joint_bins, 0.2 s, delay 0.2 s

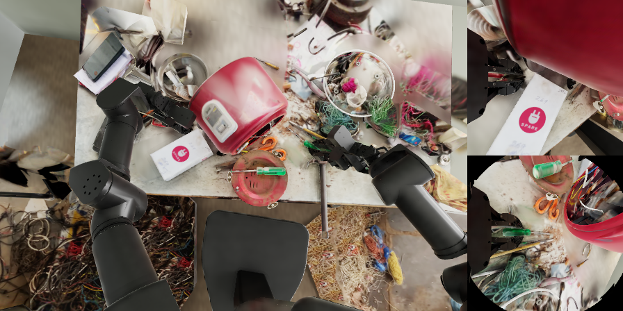R joints -31 -40 51 -100 -25 51 25, 456 -108 25, 27 47 -84, 86 -50 0, 20. L joints -52 39 -54 -32 -19 -39 -70, 472 355 18, -7 -31 -95, -93 37 -5, 14. Camera 228 148 975, 17 2 -99, 14 -99 0

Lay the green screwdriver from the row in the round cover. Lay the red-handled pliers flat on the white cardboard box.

127 125 125 120 124 136 128 0 157 155 142 63 143 181 127 0
